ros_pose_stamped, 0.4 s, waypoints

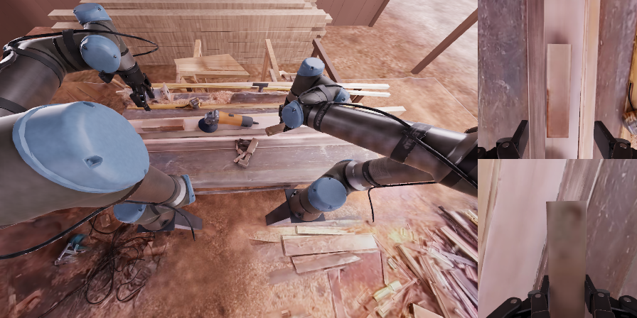R 366 -276 154, 0 0 -100, -96 -30 0, 40. L 437 352 261, 0 -1 -100, 100 0 0, 77. Camera -121 -6 762, 46 -4 -89, -6 -100 2
right_pose: {position: {x: 0.3662, y: -0.2760, z: 0.1540}, orientation: {x: -0.805, y: 0.593, z: 0.002, w: 0.001}}
right_gripper: {position: 0.0403}
left_pose: {position: {x: 0.4367, y: 0.3525, z: 0.2614}, orientation: {x: 0.708, y: 0.706, z: -0.002, w: 0.001}}
left_gripper: {position: 0.0765}

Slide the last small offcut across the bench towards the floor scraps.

right_pose: {position: {x: 0.4364, y: -0.3202, z: 0.1413}, orientation: {x: -0.707, y: 0.707, z: 0.002, w: 0.000}}
right_gripper: {position: 0.0005}
left_gripper: {position: 0.0762}
